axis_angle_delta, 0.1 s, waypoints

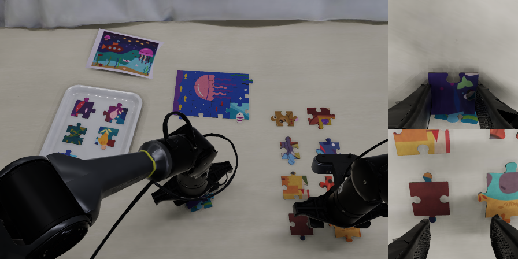R 178 -255 58, -4 2 -100, 1 -100 -2, 53. L 243 4 14, 0 -1 -100, 42 -91 1, 43. Camera 4 -1 754, 47 0 -88, 1 -100 0

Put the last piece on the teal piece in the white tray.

right position: 0.0 0.0 0.0; rotation: 0.02 0.41 -0.91 0.4; gripper: 5.3
left position: 0.0 0.0 1.4; rotation: 0.25 0.37 -0.90 0.3; gripper: 3.7
